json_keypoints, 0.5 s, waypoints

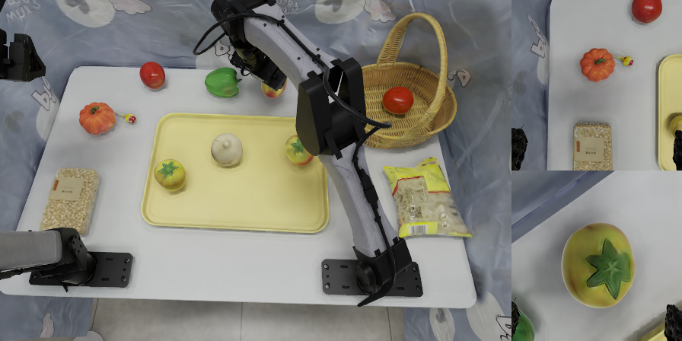R 465 -74 92, 31 -25 -92, -61 -80 1, 94. L 270 343 316, 46 1 -89, -1 -100 -2, 94. Camera -94 -63 724, 43 1 -90, 3 -100 0
{"right": {"points": [427.9, -43.6, 202.5, 499.2, -28.4, 91.6, 430.5, -118.8, 93.2]}, "left": {"points": [214.1, 341.8, 422.4, 268.8, 286.3, 314.7, 270.2, 400.3, 317.1]}}

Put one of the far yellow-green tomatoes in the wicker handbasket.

{"right": {"points": [444.8, -60.9, 134.4, 515.6, -46.1, 23.0, 447.3, -137.1, 25.6]}, "left": {"points": [214.0, 341.7, 422.5, 268.7, 286.2, 314.9, 270.2, 400.2, 317.3]}}
